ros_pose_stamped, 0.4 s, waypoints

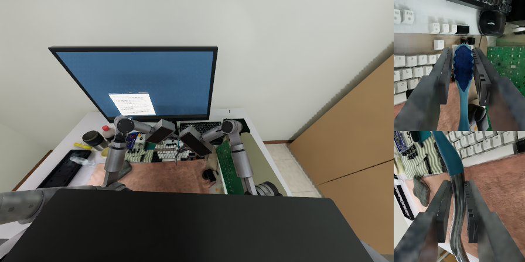R 456 96 141, 7 69 -72, -23 -69 -69, 11. L 547 108 130, 27 -66 -70, 7 -71 70, 16. Base. Head 0 50. Camera 145 -3 666, 66 1 -75, 3 -100 1
right_pose: {position: {x: 0.4562, y: 0.0958, z: 0.1409}, orientation: {x: -0.920, y: 0.118, z: 0.011, w: 0.374}}
right_gripper: {position: 0.0106}
left_pose: {position: {x: 0.5468, y: 0.1080, z: 0.1302}, orientation: {x: 0.918, y: 0.081, z: 0.112, w: 0.371}}
left_gripper: {position: 0.0160}
base: {forward: 0.0000, left: 0.0000, turn_left: 0.000}
head: {pan: 0.000, tilt: 0.871}

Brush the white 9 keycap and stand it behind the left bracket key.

right_pose: {position: {x: 0.4685, y: 0.0963, z: 0.1422}, orientation: {x: -0.919, y: 0.122, z: 0.008, w: 0.374}}
right_gripper: {position: 0.0000}
left_pose: {position: {x: 0.5460, y: 0.1064, z: 0.1322}, orientation: {x: 0.917, y: 0.081, z: 0.111, w: 0.373}}
left_gripper: {position: 0.0002}
